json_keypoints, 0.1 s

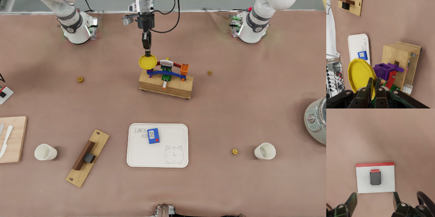R 413 -894 78, -1 0 -100, -81 58 0, 60. L 292 -70 234, 67 2 -74, -74 4 -67, 5. Camera 852 20 1050, -33 -2 -94, -1 100 -2
{"right": {"points": [413.6, -894.0, 197.6, 445.2, -917.5, 77.4, 380.4, -871.1, 77.8]}, "left": {"points": [211.7, -72.6, 322.3, 283.1, -69.8, 225.2, 301.7, -70.7, 242.0]}}

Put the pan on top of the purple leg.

{"right": {"points": [413.3, -894.0, 197.5, 445.1, -917.3, 77.4, 380.2, -870.9, 77.7]}, "left": {"points": [208.4, -55.9, 324.6, 279.0, -60.4, 227.2, 294.3, -62.4, 240.4]}}
